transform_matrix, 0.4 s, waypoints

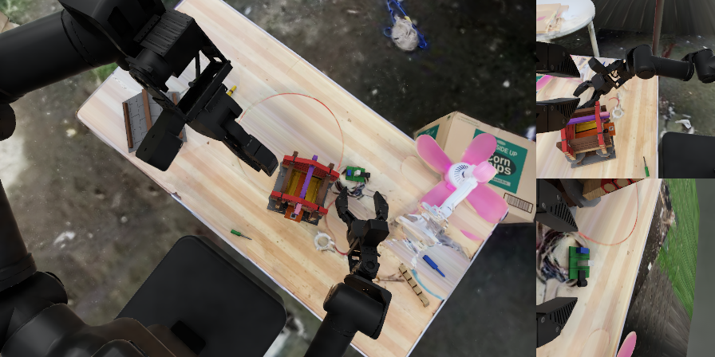R 611 -140 55, 74 45 -49, 50 -86 -4, 86. L 435 72 435, 5 -65 -76, -8 76 -65, 28. Camera 342 -12 985, 14 11 -98, 62 -78 0
right matrix: 0.442 0.502 0.743 0.611 0.219 -0.864 0.453 -0.140 0.870 -0.037 -0.492 0.055; gripper: 0.086
left matrix: -0.995 -0.084 0.053 0.435 -0.099 0.758 -0.645 0.072 0.014 -0.647 -0.762 0.435; gripper: 0.028

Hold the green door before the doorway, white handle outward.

right matrix: 0.447 0.500 0.742 0.620 0.223 -0.866 0.448 -0.137 0.866 -0.035 -0.498 0.046; gripper: 0.087
left matrix: -0.995 -0.084 0.052 0.435 -0.098 0.759 -0.644 0.072 0.015 -0.646 -0.763 0.434
